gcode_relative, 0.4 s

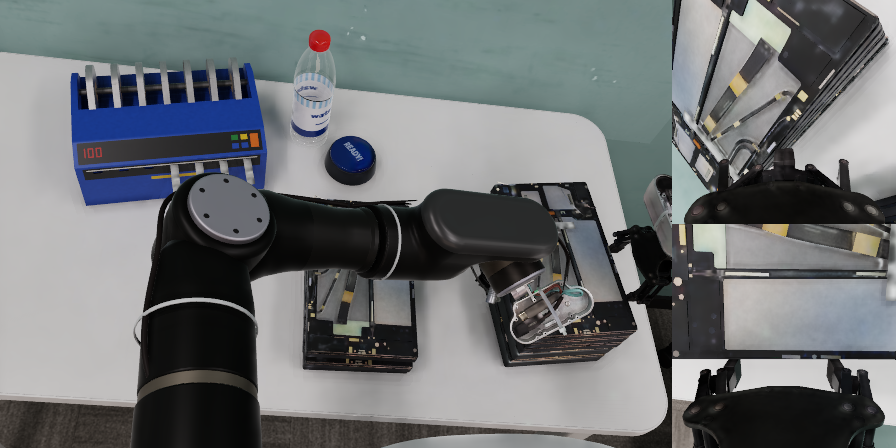R 419 -356 117, 3 20 -98, 100 6 4, 70. L 430 -182 113, 36 -41 -84, -51 67 -54, 0. Camera -4 206 932, 52 -15 -84, -7 -99 13

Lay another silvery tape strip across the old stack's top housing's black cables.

T1 G91 G1 X0.4 Y-8.8 Z0.7
T2 G91 G1 X-1.6 Y8.3 Z-1.2
